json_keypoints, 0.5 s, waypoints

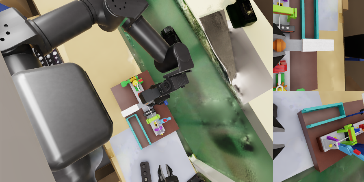R 198 -327 149, 20 55 -81, 94 -34 0, 23. L 285 -13 191, -50 0 -87, 4 100 -2, 23. Camera 192 -67 973, 8 16 -98, 88 -48 0
{"right": {"points": [173.6, -393.6, 246.4, 177.6, -320.1, 149.2, 218.1, -334.8, 149.3]}, "left": {"points": [344.9, -12.7, 295.2, 285.9, 8.6, 190.7, 284.4, -34.5, 191.7]}}

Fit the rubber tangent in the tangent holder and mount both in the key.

{"right": {"points": [173.6, -393.4, 246.5, 177.1, -319.8, 149.2, 218.6, -334.9, 149.3]}, "left": {"points": [346.6, -12.2, 294.5, 287.8, 14.4, 189.9, 285.8, -39.0, 191.1]}}
